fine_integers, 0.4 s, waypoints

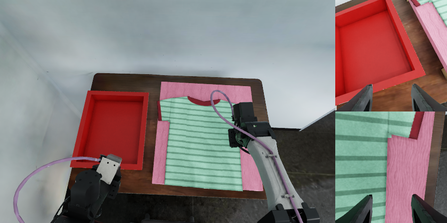R 379 -249 162, 24 -25 -94, 5 -96 27, 40. L 219 217 242, 73 -9 -67, -26 -95 -16, 39. Camera 101 24 951, 43 3 -90, 7 -100 0
37901,-24858,16222,28519,1216,3435,3959,21940,21653,24185,-28001,4750,-12519,3941

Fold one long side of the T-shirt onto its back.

40113,-24756,14906,28859,487,3488,3952,22057,20869,24468,-28010,5130,-13156,4038
